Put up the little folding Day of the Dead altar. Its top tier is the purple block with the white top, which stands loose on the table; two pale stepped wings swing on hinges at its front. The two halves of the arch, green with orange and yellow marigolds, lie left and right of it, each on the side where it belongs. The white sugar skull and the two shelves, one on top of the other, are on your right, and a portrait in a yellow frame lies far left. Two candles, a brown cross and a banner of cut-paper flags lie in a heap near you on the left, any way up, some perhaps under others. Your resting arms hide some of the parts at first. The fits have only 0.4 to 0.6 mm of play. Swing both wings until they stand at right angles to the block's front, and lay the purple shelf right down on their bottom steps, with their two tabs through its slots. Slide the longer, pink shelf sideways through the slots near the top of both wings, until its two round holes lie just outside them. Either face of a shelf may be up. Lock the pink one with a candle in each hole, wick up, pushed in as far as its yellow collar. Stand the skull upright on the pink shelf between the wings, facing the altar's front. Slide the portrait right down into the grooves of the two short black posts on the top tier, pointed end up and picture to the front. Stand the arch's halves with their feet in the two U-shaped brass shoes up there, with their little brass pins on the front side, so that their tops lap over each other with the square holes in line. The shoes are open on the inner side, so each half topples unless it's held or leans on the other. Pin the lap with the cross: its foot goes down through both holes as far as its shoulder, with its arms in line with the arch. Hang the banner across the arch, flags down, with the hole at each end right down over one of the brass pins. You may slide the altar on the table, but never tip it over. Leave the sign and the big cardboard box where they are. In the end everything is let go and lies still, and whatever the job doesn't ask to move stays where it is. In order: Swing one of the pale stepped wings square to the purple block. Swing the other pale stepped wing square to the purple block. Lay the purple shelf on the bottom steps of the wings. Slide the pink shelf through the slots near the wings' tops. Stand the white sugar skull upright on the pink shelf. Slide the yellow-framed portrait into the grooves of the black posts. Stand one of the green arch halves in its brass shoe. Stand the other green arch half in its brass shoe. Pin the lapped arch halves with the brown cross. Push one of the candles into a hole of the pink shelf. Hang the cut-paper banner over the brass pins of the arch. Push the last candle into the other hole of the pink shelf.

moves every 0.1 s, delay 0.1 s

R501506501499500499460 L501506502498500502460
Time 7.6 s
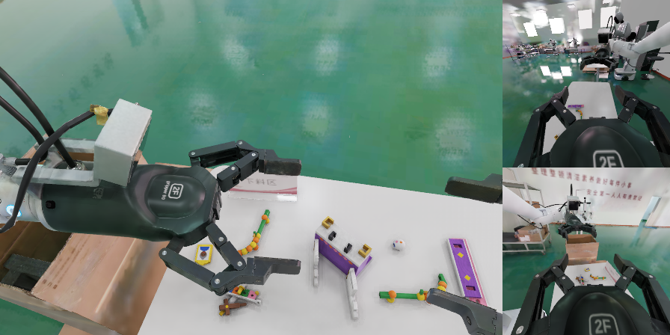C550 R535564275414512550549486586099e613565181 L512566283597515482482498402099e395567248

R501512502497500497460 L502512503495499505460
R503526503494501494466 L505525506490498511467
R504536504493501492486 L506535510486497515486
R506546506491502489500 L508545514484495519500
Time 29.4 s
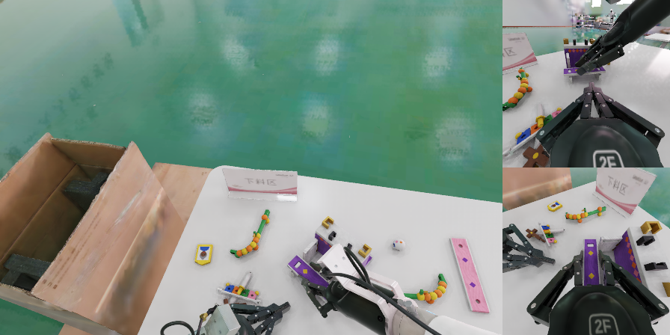C550 R516671308453565560575492566035e585588202 L503673292586532540546487412000e418601215

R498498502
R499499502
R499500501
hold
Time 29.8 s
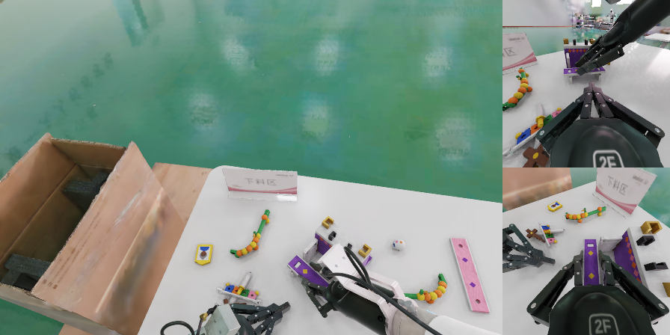C550 R516671308453565560575493566035e585588202 L503673292586532540546487412000e418601215

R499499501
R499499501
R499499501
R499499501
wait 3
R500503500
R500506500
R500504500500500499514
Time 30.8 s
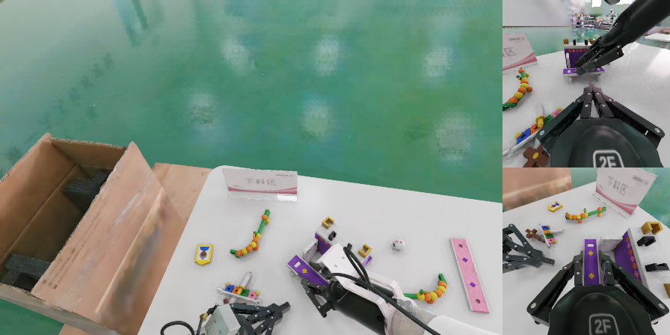C550 R516672308453565560574492566035e585588202 L503673292586532540546487412000e418601215

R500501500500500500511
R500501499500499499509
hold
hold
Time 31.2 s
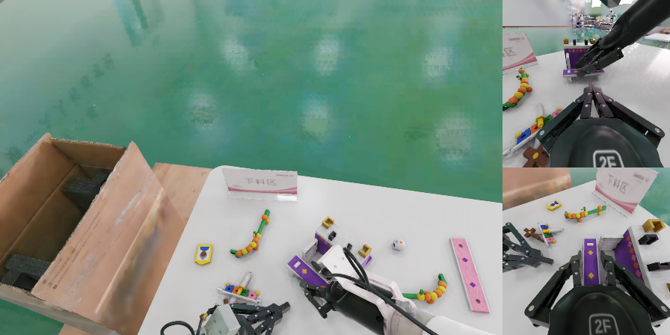C550 R516673308453565560575492566045e584588202 L503673292586532540546487412000e418601215

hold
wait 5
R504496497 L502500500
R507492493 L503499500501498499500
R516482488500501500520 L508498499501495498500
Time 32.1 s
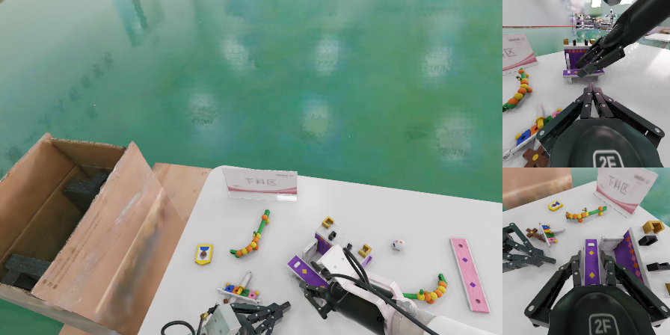C550 R516671307453565560574492566045e586588201 L503673292586532541546488412000e419601215

R522474483500502501520 L512498498501494496500
R529465487501501503514 L515497497502492496500e519508481
R533458493501501507500 L518494499502490495500
R536452498501503508500 L519494497500489495500
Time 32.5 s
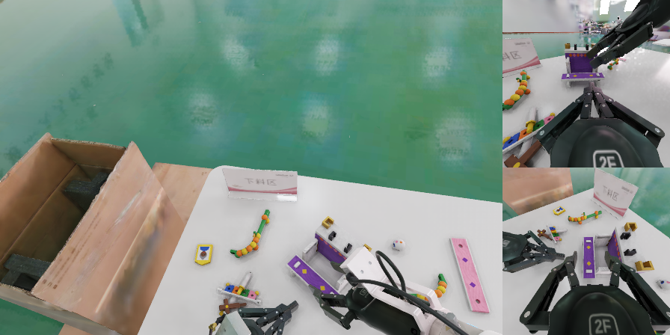C550 R525659302451563561575495566064e596583194 L508672291583527550554488417000e424604208

R536453497501504508500 L518497497499489496500
R540459494501504508500 L515497497499491497500
R545465493501506508500 L514498498498492497500
R550477491502509508500 L510498500499493498500
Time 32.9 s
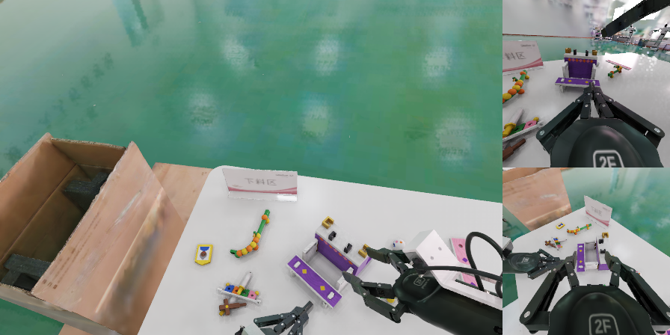C550 R540641300447555565578502562064e605576184 L515670290576523561564485425000e433606198

R552485490504510508500 L508499498499495498500
R555495487505513507500 L506500498498496499500
R555498487506515506500 L505500499498497499500
R556507485504518504500 L504500498499497499500
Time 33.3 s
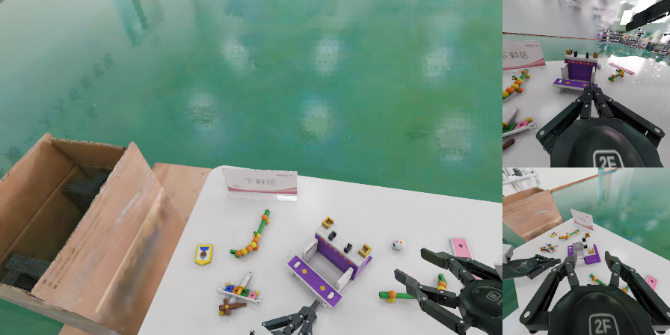C550 R560635295453545576586505551064e606576169 L518669290572522566569483430000e436606194

R557511486504520502500 L503501499
R551520486502521499500 L502501500499498500500
R545527486500523498500 L502499501
R538536487498521497500
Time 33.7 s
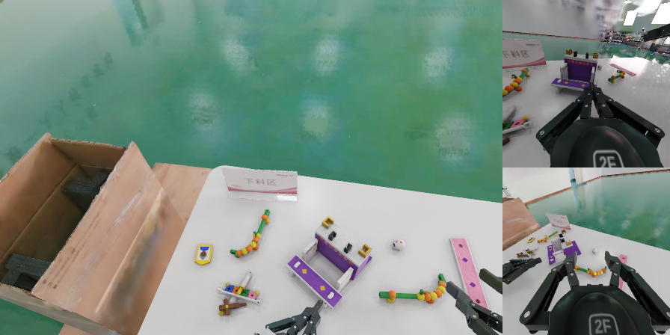C550 R581641288476541588597504525064e599581153 L519668290570522568571482432000e435606193

R536543488497519497500 L500502498
R533546490497517497500
R533550490496516498500
R523539491494514498500
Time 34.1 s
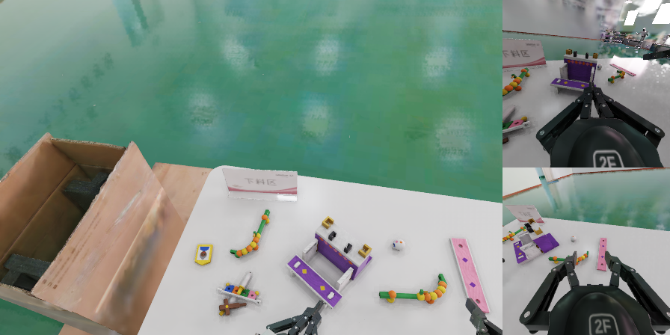C550 R595658284501545589600500499064e587588146 L519669290570522568571482432000e435605193

R515527493492513497500 Le494500505
R509516496494508496500 Le494500506
R512513496497505496500 L499499502
R508507498499503499500 L499499502
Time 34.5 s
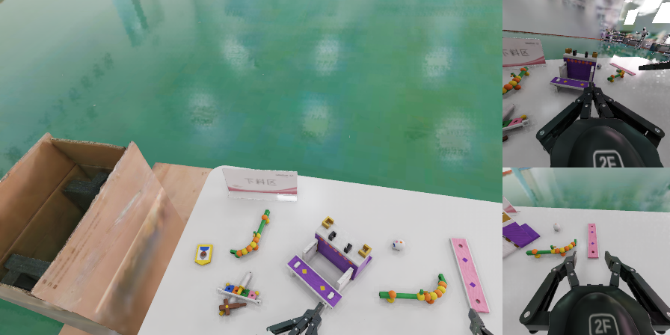C550 R600669282515552584599496485064e586590148 L519669289570523568571482432000e434605194

R503503499
R502501499
R502501499
hold
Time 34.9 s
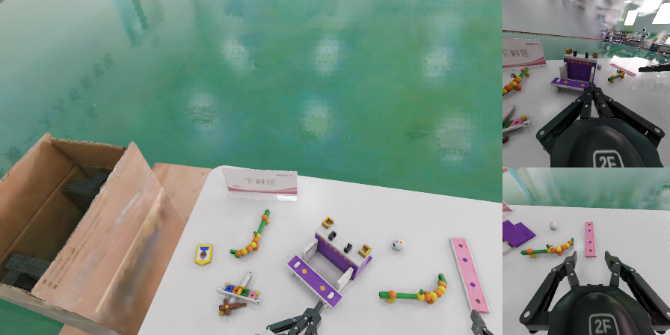C550 R601670281517553583598495483064e586590149 L519669290570522568571482432000e434605194

hold
hold
hold
R502510505497500499491
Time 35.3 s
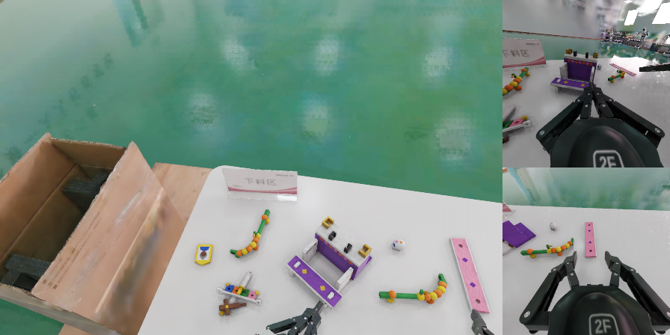C550 R601670281517552583598495483064e587590151 L519669290570522568571482432000e434605194

R502518512494499499491
R505517516495499499493
R507515515496500499500
R502512511
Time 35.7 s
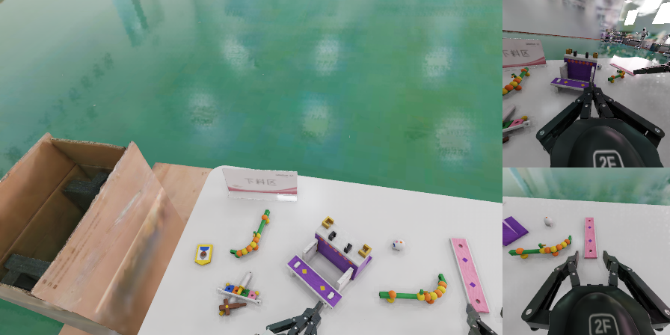C550 R602676286517558580598494484056e592589158 L519669290570522568571482432000e434605194

R500506510
R500504504
R499500502
R500499501500499499460
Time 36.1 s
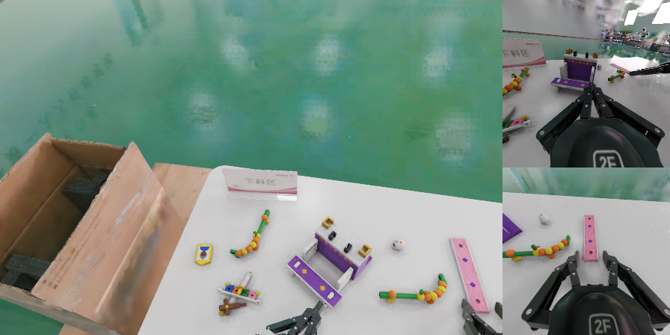C550 R602679289517559579598493484056e592590162 L519669290570522568571482432000e434605194

R500500501500499499460
R500500501500500500471
R500500500500500500481
R500500500500500500481
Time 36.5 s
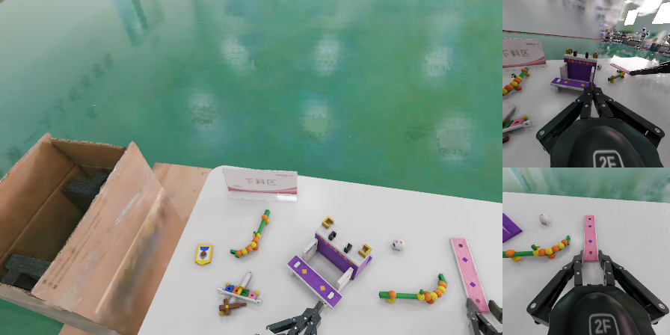C550 R602679289517559579599493484035e592590162 L519669290570522568571482432000e434605194

R500500500500500500481
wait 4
R500494500501500500490
R500489500
R497476498503496501490
R493467495504493501490
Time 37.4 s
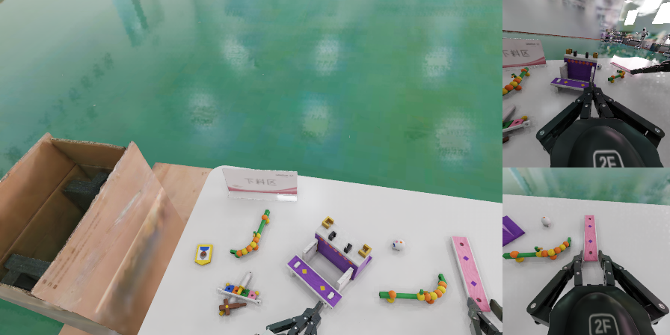C550 R602676289516557580599494485035e594588161 L519669290570522568571482432000e434605194

R482464487503485500490
R470466481501478501490
R465474475499474499490
R461481474498473498490
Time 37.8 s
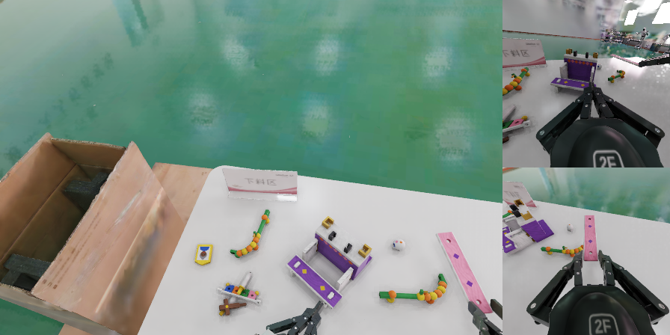C550 R593662283495555583599495509036e601579153 L519669290570522568571482432000e434605194

R458491471498471499490
R459495472499470499490
R460506475499472500490
R461516478499474500490
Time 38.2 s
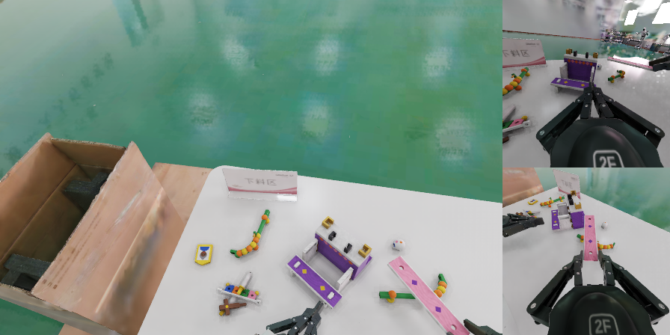C550 R575660271460558571584493553036e605575157 L519669290570522568571482432000e434605194

R469517490499484501490
R478510502500493502490
R488506506
R493504504
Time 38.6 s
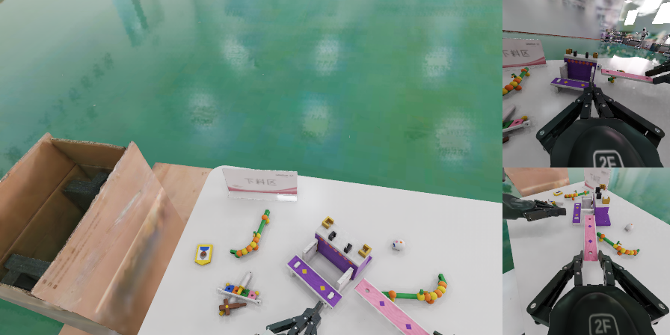C550 R566665270449557564576494565036e604579166 L519669290570522568571482432000e434605194

R497502503
hold
hold
hold
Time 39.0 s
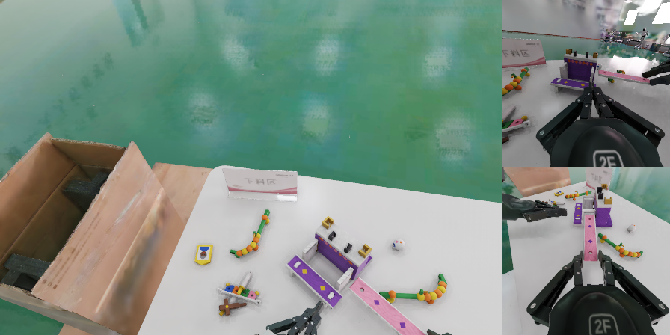C550 R564665271449557564575494566036e603580168 L519669290570522568571482432000e434605194

hold
R498499502500499499490
R497498503
R496497505501499498490
R497498504
R496499503
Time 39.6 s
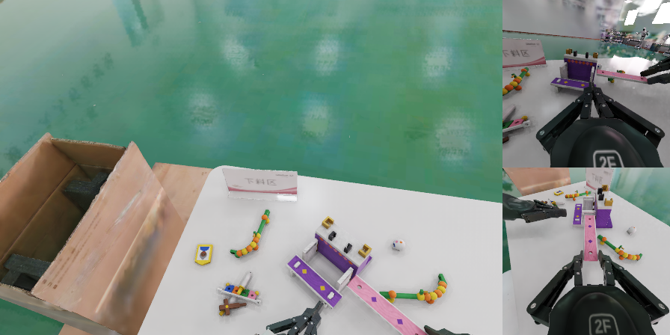C550 R563665272449558564575492566036e604579168 L519669290570522568571482432000e434605194

R497500502
R497500502
R496499503
R495499503
